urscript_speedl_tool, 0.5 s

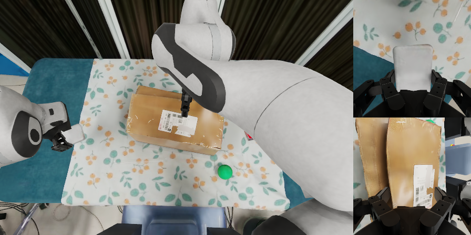R 30 606 274, -7 91 -42, -16 -42 -89, 85. L -416 687 187, 0 100 0, 40 0 -92, 66. Camera 839, -1 93 36, 100 1 0

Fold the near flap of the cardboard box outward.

speedl(in_tool([0.000, 0.173, -0.075, 0.11, -0.01, 0.01]), a=5) # right
rq_move(0) # right
speedl(in_tool([-0.157, -0.053, -0.138, 0.00, 0.00, 0.00]), a=5) # left
rq_move(178) # left
